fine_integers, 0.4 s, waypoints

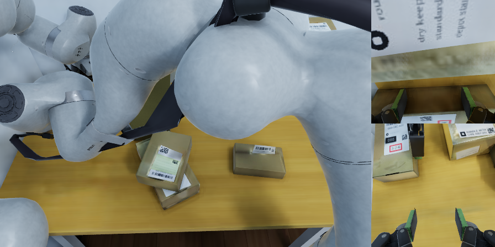R 425 311 109, 58 5 -81, -8 -99 -12, 64. L 631 355 22, -3 25 -97, -100 -1 3, 86. Camera -104 -6 716, 65 -3 -76, -3 -100 1
42493,31122,10860,-29010,1794,-9223,6429,63082,35524,2215,-20984,20955,3013,8645

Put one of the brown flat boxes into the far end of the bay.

36398,24404,13635,-29782,2292,-7830,5767,63237,38781,2012,-20887,20898,2783,8643
